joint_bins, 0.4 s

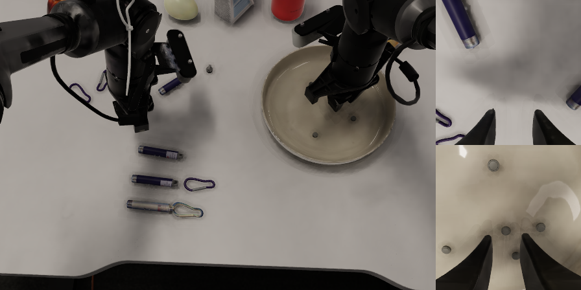R joints 22 124 -86 0 56 -13, 384 -156 38, -2 -1 -100, 57 -82 -1, 21. L joints -30 119 -79 10 58 36, 346 165 43, -3 16 -99, -93 -37 -3, 28. Camera -9 -8 715, 41 5 -91, 7 -100 -2

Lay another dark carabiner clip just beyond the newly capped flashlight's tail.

128 128 128 128 128 128 57 147 138 109 117 131 100 71
